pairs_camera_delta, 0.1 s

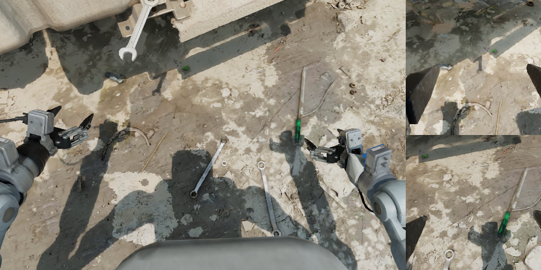R 338 -3 895, -24 -49 84, 96 -26 12, 101. L -306 -56 754, 23 -61 76, 97 23 -11, 83. Camera 1185, 0 -36 -93

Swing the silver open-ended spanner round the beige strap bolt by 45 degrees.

L: position x=+14 y=-26 z=-47 rotation rx=+2.4 ry=+0.5 rz=+1.4 grip=-12
